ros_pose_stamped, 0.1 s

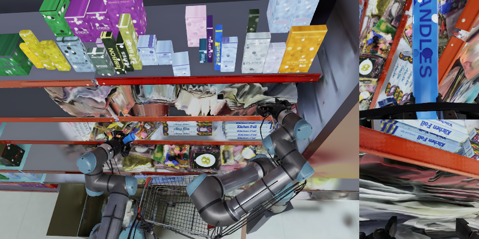R 374 -445 421, 85 -1 -53, 2 100 0, 88. L 430 261 397, 56 -52 -65, 80 14 58, 32. Camera -240 79 1556, 51 -6 -86, -29 -95 -10
right_pose: {position: {x: 0.3736, y: -0.4452, z: 0.4206}, orientation: {x: 0.007, y: 0.876, z: -0.004, w: 0.483}}
right_gripper: {position: 0.0876}
left_pose: {position: {x: 0.4297, y: 0.2612, z: 0.3972}, orientation: {x: 0.656, y: 0.628, z: 0.024, w: 0.418}}
left_gripper: {position: 0.0317}

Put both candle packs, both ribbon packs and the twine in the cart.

left_pose: {position: {x: 0.4531, y: 0.2105, z: 0.2902}, orientation: {x: 0.696, y: 0.619, z: -0.032, w: 0.363}}
left_gripper: {position: 0.0003}
